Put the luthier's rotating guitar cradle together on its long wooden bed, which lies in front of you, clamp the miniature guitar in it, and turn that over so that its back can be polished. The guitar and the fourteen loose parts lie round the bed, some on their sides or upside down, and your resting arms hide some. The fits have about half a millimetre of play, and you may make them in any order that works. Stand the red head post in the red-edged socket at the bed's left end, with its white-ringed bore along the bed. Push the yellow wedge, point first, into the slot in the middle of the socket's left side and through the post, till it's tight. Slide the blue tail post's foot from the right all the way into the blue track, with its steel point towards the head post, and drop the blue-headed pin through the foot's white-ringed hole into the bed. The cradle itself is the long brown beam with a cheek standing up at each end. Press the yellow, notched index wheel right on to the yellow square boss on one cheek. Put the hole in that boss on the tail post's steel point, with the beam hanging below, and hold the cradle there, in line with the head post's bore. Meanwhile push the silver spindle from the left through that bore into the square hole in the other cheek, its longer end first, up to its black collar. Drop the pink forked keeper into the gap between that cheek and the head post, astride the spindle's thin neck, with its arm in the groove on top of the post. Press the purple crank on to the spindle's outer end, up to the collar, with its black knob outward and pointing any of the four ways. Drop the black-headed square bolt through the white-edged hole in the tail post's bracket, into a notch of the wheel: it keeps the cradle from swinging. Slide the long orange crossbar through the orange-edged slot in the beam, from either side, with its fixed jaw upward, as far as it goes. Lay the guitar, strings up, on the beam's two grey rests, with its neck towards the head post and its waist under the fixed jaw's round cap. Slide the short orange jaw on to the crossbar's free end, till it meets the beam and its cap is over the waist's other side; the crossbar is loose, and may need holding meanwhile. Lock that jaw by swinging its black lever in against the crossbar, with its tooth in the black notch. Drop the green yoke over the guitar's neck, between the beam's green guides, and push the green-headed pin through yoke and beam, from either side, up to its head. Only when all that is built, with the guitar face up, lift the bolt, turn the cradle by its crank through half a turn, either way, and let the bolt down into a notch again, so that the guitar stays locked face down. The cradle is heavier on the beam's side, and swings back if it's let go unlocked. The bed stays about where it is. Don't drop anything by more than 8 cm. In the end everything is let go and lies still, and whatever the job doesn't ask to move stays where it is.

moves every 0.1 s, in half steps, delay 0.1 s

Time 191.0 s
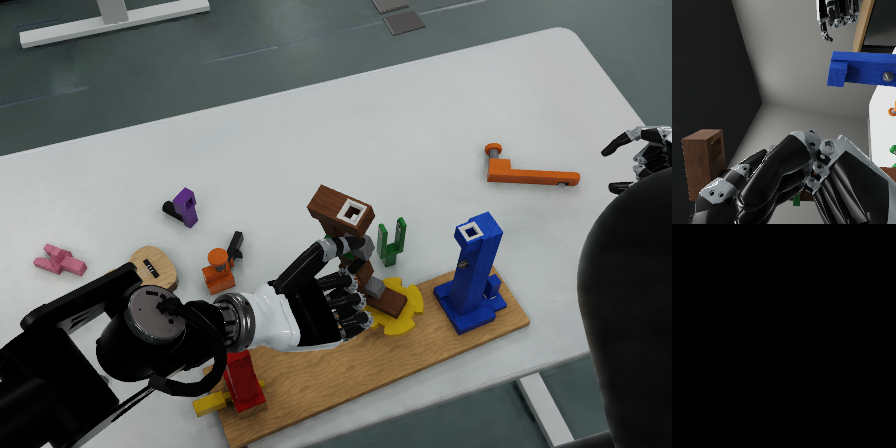C554 R577658387401486507506505600044e653615310 L505656360558466574528594521027e423615281

R479478479489492509500 L473486498507494485490
R484482484491494508500 L479488500506496489490
R482482484491494510500 L480486502506496489490
R482482484491494510500 L480486502506496487490
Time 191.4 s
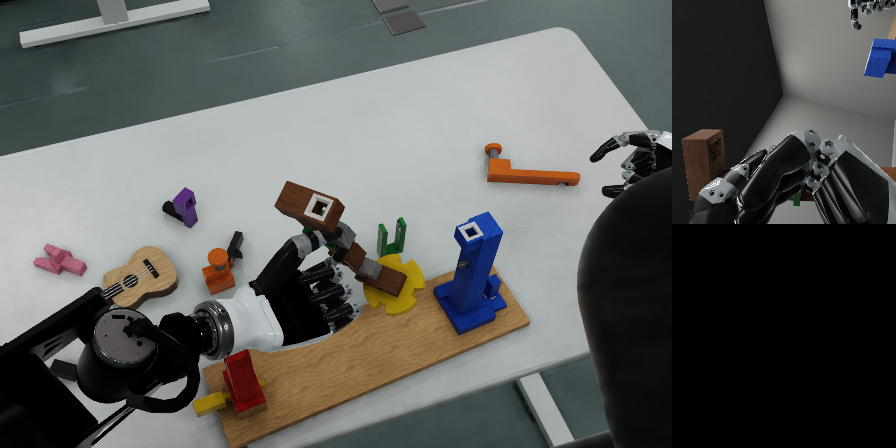C554 R573654382402479503500515599044e654612309 L500651359552456573537589527027e421617276

R487486488494496505500 L487492500505498491490
R474476477488492511500 L474482496507494483490
R458464461477488518500 L461464492515490473490
R462468467481488515500 L462472494511490478490
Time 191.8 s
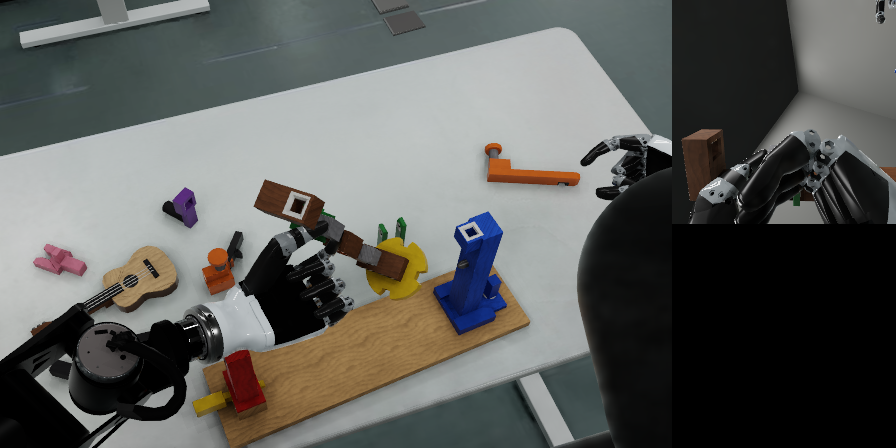C554 R568650378404471501493524597044e654611308 L496646359544445571546582534027e421618274

R475478479489492509500 L476484497505494485490
R481484486491494508500 L482482498506494487490
R480484483491494508500 L482482498506494489490
R480484485491494508500 L482482498506494489490
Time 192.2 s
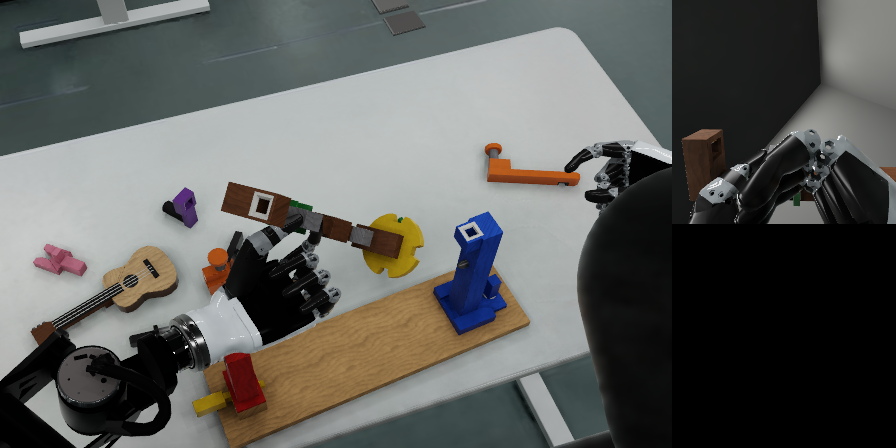C554 R562646373407464498486533593044e654610308 L491642358534437570554574541027e420620271

R483488488494496506500 L488484498505496491490
R481488488492496506500 L490484499506498489490
R480486485489494507500 L488478498506498487490
R476484482491492510500 L487478500506496487490
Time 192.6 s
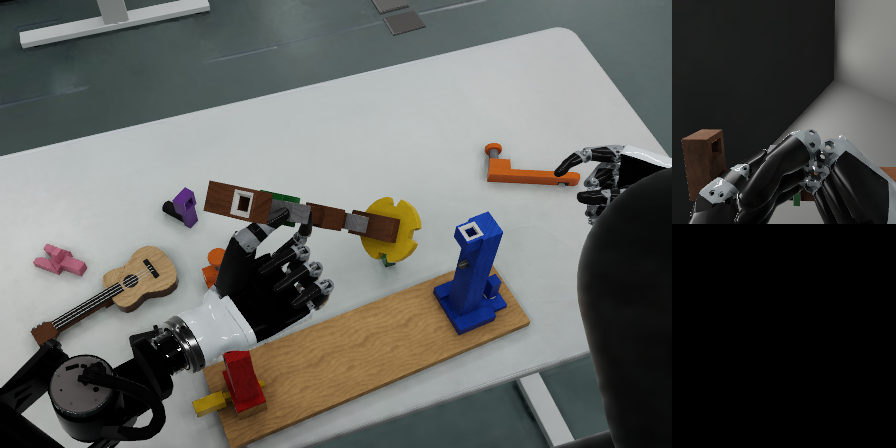C554 R559644371409460498481539590044e653611308 L488638358527432569558568545027e419621270

R476486484491494510500 L487478500508496488490
R478486484489494509500 L487478500508496488490
R478484484489494509500 L493488502505498491490
R476486484490494512500 L497496501
